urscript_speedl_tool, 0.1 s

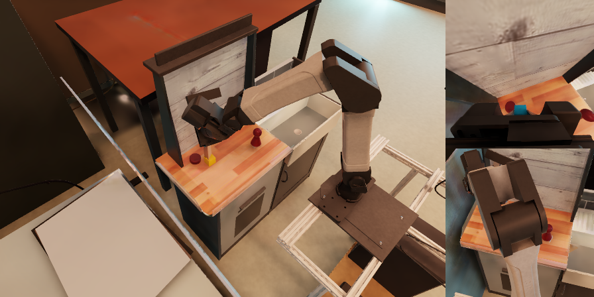R -52 618 561, -32 64 70, 91 1 41, 25. Camera 735, 0 76 65, 100 0 0

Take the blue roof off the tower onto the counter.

speedl(in_tool([0.099, -0.042, -0.069, 0.13, 0.14, 0.13]), a=5)
rq_move(255)
